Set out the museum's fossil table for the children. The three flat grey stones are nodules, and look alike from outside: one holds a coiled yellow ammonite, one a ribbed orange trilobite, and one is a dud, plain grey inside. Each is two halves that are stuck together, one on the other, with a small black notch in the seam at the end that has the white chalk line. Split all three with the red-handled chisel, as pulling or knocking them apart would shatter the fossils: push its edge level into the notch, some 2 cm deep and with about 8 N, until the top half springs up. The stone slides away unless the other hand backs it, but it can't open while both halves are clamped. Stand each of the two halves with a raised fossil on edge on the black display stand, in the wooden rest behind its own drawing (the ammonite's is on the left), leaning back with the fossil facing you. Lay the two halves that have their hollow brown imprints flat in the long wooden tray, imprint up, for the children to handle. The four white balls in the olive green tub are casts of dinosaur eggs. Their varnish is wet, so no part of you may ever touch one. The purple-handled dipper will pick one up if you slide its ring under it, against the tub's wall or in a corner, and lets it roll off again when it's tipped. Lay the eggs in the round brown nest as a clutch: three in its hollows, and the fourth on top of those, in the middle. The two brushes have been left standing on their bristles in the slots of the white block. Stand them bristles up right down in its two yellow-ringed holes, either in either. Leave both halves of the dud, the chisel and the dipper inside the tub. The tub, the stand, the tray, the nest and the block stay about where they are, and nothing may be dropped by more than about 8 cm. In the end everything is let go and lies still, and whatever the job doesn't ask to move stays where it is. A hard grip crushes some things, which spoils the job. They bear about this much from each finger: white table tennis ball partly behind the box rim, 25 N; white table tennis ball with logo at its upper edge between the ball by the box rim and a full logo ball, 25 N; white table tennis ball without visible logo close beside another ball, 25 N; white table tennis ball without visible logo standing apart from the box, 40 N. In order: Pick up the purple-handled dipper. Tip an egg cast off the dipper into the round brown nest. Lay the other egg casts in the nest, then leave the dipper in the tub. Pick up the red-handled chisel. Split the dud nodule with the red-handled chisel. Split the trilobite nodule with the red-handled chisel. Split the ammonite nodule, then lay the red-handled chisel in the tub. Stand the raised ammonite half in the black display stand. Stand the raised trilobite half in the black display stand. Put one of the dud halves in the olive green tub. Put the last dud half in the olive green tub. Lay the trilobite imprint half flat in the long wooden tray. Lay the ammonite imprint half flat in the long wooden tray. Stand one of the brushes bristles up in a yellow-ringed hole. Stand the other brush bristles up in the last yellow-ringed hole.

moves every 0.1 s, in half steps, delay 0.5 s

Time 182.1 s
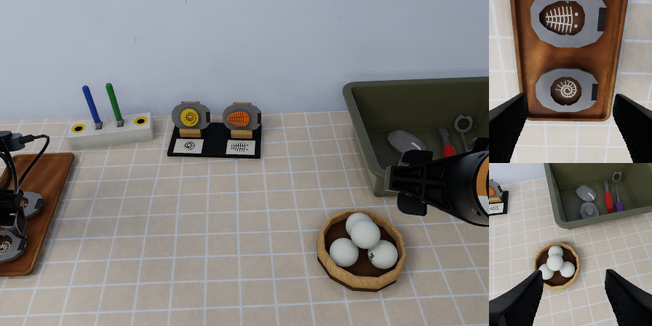C546 R546580318510576564599500484065 L408621338498598519600501504076

L568466612571492503491
L567468607568490503487
L565466606569488501490
L560466603566488501488
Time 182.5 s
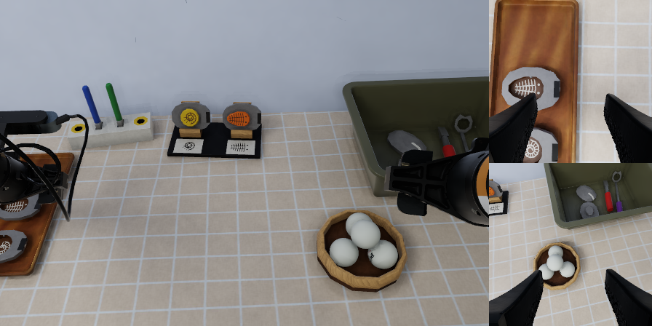C546 R546580318510576564599500484065 L420618356495583556600503505059

L554460603565488503492
L529468585545490502500
L506476565528492501500
L496484542514496501500
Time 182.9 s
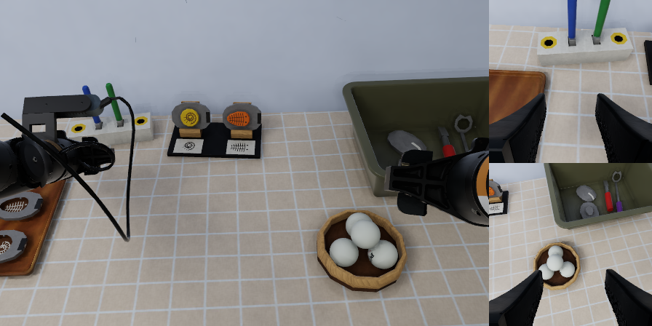C546 R546580318510576564599500484065 L432616373491557582599502510042

L493486531508498500500
L491486519506498500500
L491484514
L493486510
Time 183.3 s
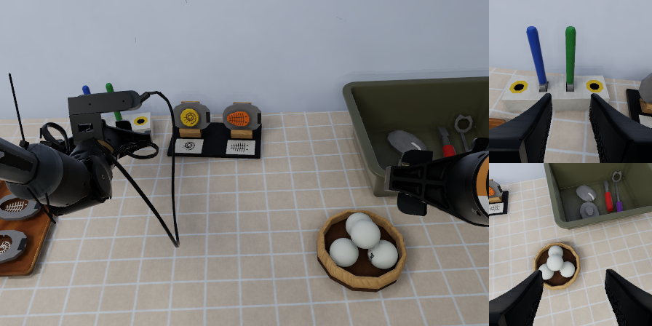C546 R546580318510576564599500484065 L439614387486534593599500515035

L494486508
L494486508
L494490505
L497492503
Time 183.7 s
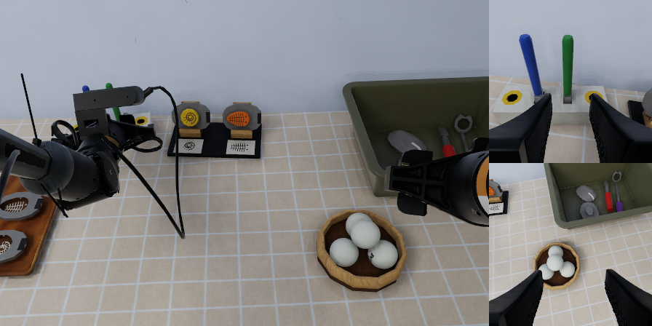C546 R546580318510576564599500484065 L439614390486532594599500515035

L499496501
L500496500
hold
hold
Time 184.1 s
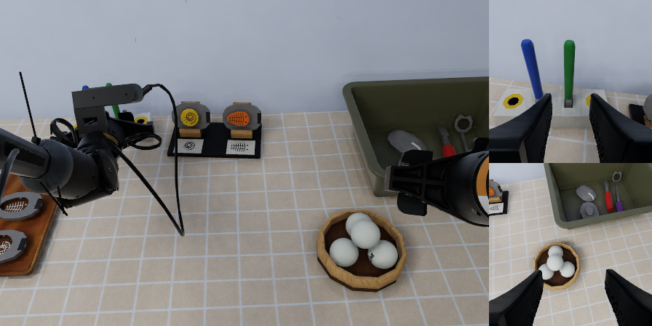C546 R546580318510576564599500484065 L438613391485531594599500516035

hold
L496502523
L493508545
L491514552
L493524545
L496526528
L498522518
L500516508
